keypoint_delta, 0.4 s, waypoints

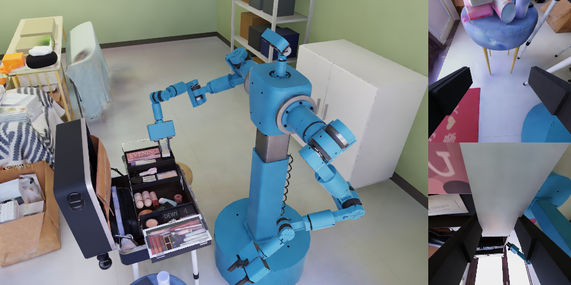R -274 1099 1535, 17 90 -39, 93 -2 36, 40. L 85 1270 851, -71 67 -21, -28 0 96, 72. Base. Camera 1284, 0 56 83, 100 0 0

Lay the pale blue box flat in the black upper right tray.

R494519494514502504504499505 L500500500 B500500500
